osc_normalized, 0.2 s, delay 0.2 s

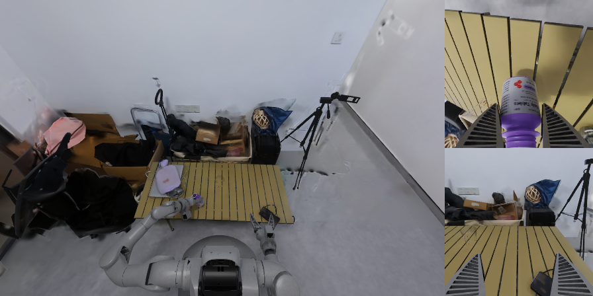R 347 -259 216, 94 0 -33, 0 -100 0, 119. L 514 170 87, 56 -37 -74, 1 90 -44, 71. Camera -103 10 1340, 67 -2 -74, 0 -100 2

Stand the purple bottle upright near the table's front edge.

[0.000, 0.000, 0.000, 0.000, 0.000, 0.000, -0.98, -0.003, -0.039, -0.032, 0.225, -0.182, -0.258, -0.08]
